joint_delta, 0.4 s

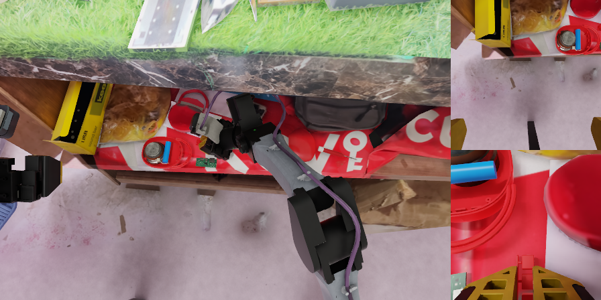R joints 27 142 106 -20 -38 -43, 466 68 12, 11 74 -66, 99 -14 0, 7. L joints 12 78 99 -84 7 10, 276 320 306, 45 -2 -89, 0 -100 3, 93. Camera 155 -20 760, 37 3 -93, 8 -100 0

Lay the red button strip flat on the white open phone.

R499470518449495499494
